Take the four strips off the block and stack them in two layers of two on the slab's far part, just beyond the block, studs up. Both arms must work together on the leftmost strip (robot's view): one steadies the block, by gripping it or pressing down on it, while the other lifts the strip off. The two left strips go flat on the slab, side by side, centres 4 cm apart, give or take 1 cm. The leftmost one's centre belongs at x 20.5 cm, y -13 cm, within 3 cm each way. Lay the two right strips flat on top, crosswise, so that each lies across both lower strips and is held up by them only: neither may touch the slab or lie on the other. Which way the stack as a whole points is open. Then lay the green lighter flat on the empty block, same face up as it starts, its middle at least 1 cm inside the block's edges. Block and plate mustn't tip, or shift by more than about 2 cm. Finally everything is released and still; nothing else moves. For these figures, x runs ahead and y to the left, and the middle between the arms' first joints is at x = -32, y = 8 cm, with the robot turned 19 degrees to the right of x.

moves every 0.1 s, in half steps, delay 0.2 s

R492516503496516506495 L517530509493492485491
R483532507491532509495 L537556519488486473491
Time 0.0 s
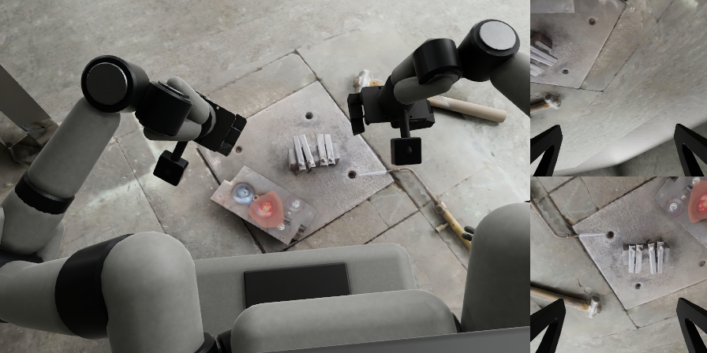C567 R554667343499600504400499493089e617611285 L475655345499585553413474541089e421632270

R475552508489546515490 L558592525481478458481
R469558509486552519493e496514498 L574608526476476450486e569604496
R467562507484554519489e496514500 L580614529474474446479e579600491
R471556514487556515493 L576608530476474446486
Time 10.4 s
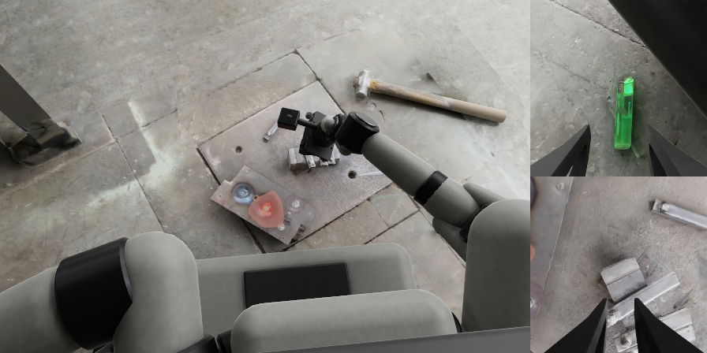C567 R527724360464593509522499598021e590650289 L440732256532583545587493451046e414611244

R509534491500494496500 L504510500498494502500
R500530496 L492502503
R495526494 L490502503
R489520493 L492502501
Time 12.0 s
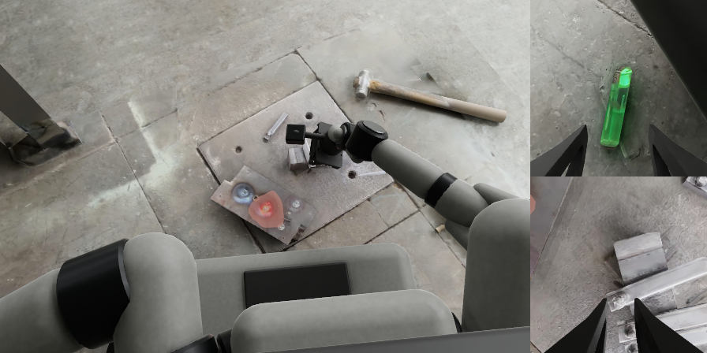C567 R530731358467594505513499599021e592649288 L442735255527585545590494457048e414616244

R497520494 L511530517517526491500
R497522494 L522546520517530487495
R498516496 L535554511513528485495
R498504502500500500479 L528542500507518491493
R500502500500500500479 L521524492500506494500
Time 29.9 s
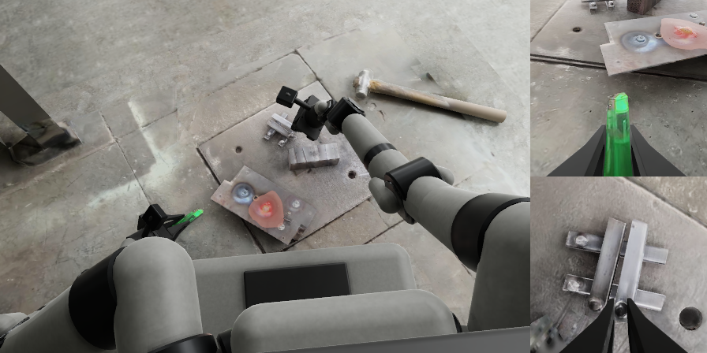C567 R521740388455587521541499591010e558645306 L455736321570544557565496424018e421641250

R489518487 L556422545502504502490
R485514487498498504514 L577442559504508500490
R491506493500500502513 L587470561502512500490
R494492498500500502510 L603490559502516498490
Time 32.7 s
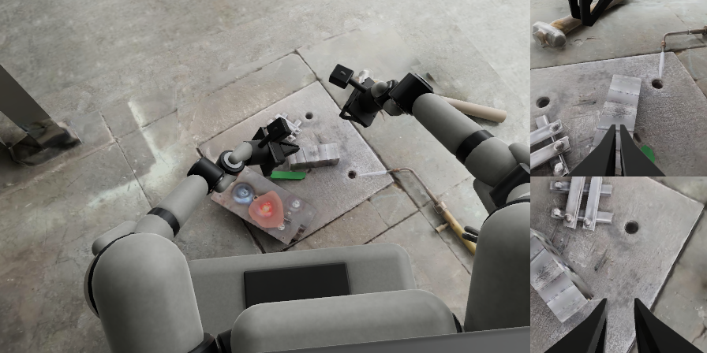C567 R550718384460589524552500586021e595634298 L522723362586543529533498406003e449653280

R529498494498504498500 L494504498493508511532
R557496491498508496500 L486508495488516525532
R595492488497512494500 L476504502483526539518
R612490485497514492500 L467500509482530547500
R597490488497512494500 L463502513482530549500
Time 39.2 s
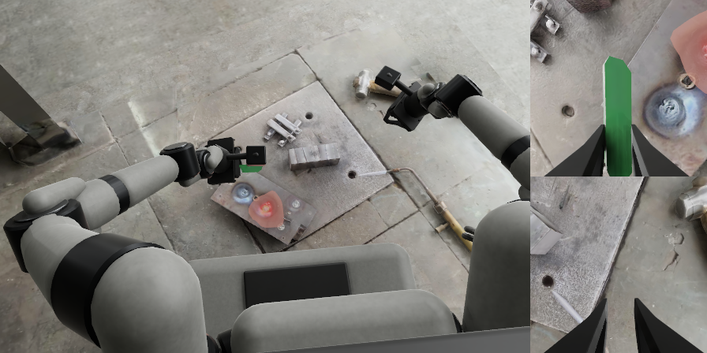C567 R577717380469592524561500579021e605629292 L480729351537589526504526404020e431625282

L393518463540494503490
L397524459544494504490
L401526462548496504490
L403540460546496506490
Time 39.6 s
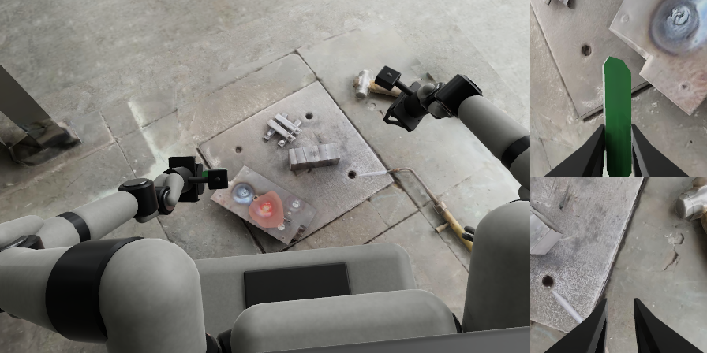C567 R577717380469592524561500579021e605629292 L460729347534577555506556418020e424626271

L409548460544496506490
L450562468526498502490e515592445
L489578463506500499490
L517568467496502496490
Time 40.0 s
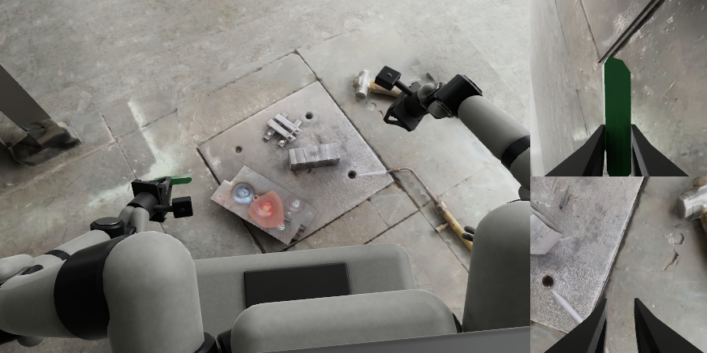C567 R577717380469592524561500579021e605629292 L438734345527556578504581441020e424636264

L520546480496502496490
L510520499e514534477
L504514500e508530473
L514524481494502498490
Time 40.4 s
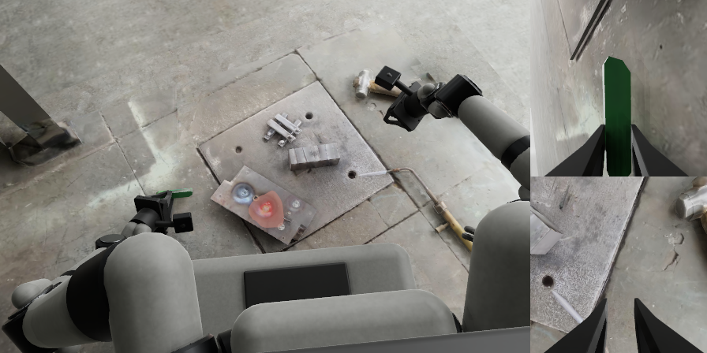C567 R577717380469592524561500579021e605629292 L439742343528555579505581442020e427646259

L518530475492502497490
L511508487496502498517
L505494488498502500517e491504465
L496476476494502500512e470484447
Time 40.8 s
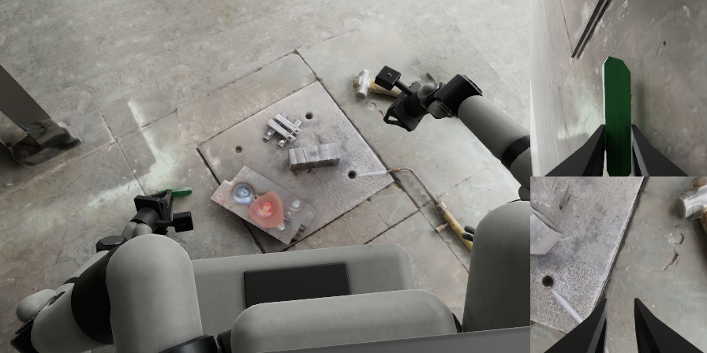C567 R577717380469592524561500579021e605629292 L441745341529555578506581441023e427648255

L490474451488502501500
L486486457464498503500
L487492483444498503500
L495480516442500501500
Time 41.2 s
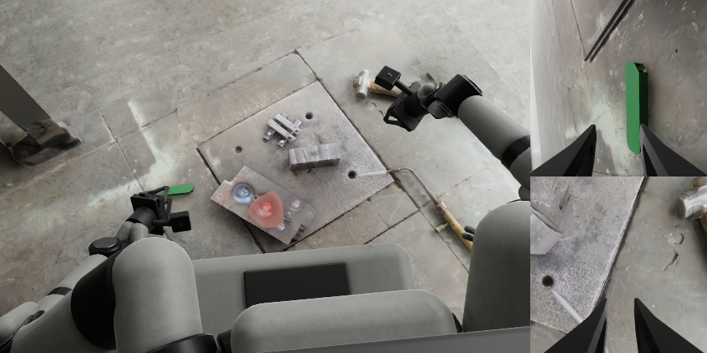C567 R577717380469592524561500579021e605629292 L440740336529563572506573432034e422643251

L492478527444500503500
L496486522442500503500e497482532
L507492515440498501500e509498537
L515492517442498499500
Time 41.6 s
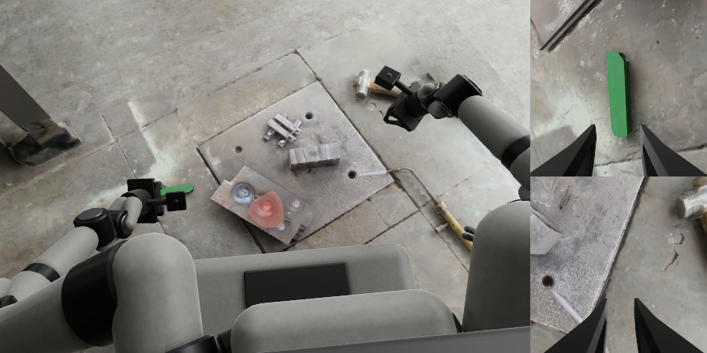C567 R577717380469592524561500579021e605629292 L437737339526589538505538408034e419634257

L514488521442498497500
L508492521442498499500
L514492523444498499500
L523504518456500498500
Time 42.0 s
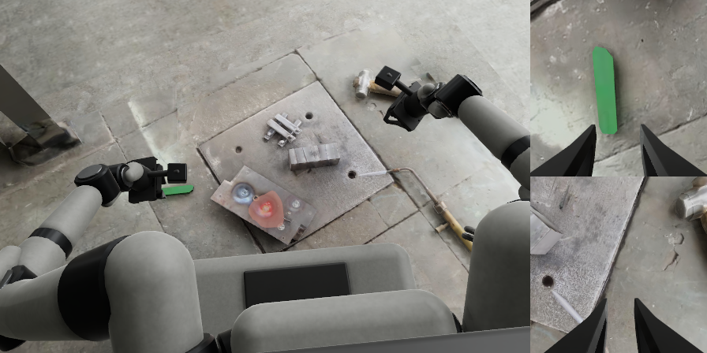C567 R577717380469592524561500579021e605629292 L438736340526597497508495400034e424635268

L525516512468500497500
L522524498482500499500
L521524492492502497500
L513518491
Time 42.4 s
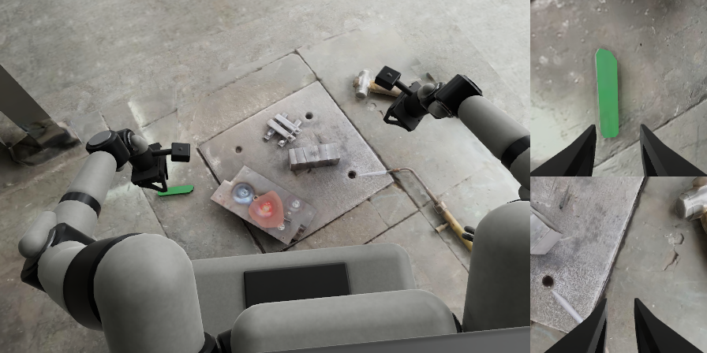C567 R577717380469592524561500579021e605629292 L440738344526593475510472405034e433639279

L505514488
L505510490
L503508492
L503506492
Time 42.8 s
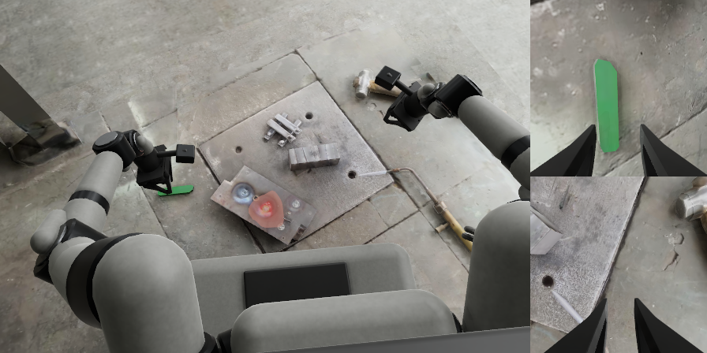C567 R577717380469592524561500579021e605629292 L441740343526593475509471405034e435640281

L503506492
L505506492
L503506492
L502504494
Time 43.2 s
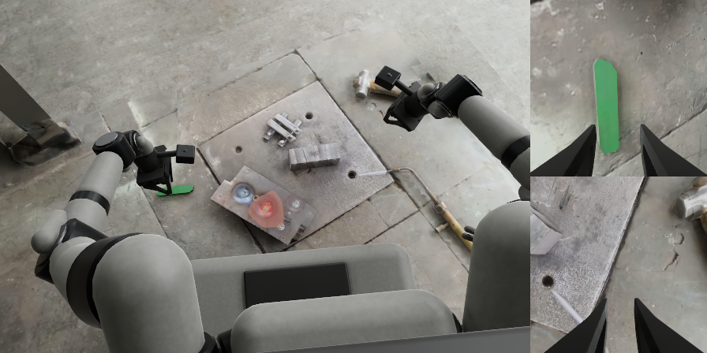C567 R577717380469592524561500579021e605629292 L441740343526593474509471405034e435640281

hold
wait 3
L501512508502498504500
L504524518503496508500
L513524515503498506500
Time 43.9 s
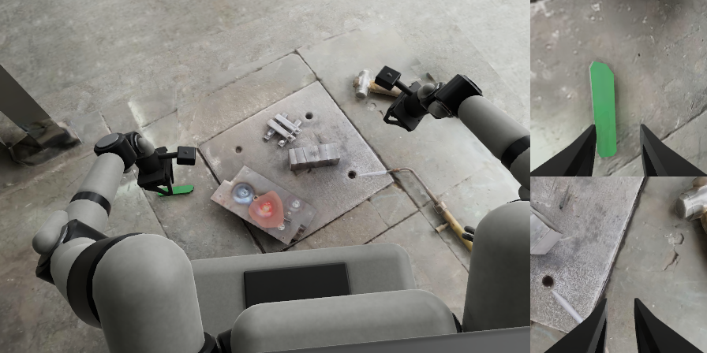C567 R577717380469592524561500579021e605629292 L441741342525593473509470405034e436641281

L515518511
L505512506
L498512502
L502510502
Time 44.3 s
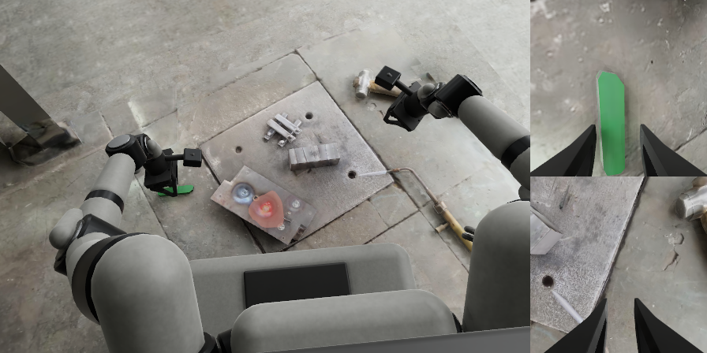C567 R577717380469592524561500579021e605629292 L443746343523594474511471405034e440643283

L504508502
L504506504504498498475
L500506506504498500475
L500504506502500500487
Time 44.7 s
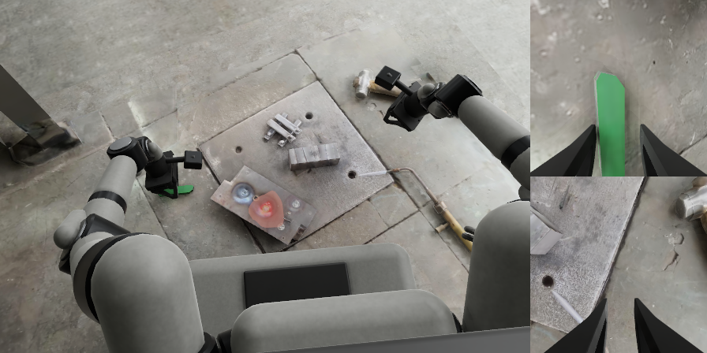C567 R577717380469592524561500579021e605629292 L443747343523594474511471405022e441644284

L500502504502500500491
L502502500502500500491
L500502500502500500491
L500500500514500501490
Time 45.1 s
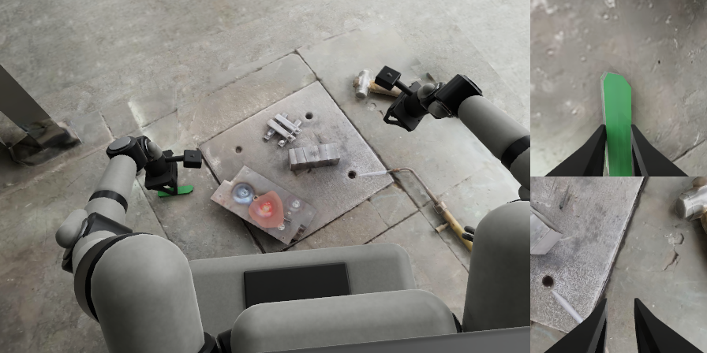C567 R577717380469592524561500579021e605629292 L443747344523594474511471405019e440644283

L500496500526498502490
L493496491532498505490
L483494491538498507490
L485492491544498506490
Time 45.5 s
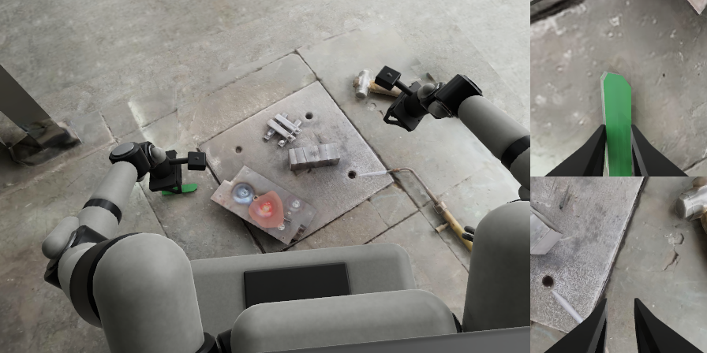C567 R577717380469592524561500579021e605629292 L445747345522597490510488401019e434643276

L489494491546498506490
L489498487548498506490
L493500487550500506490
L495500488550500506490
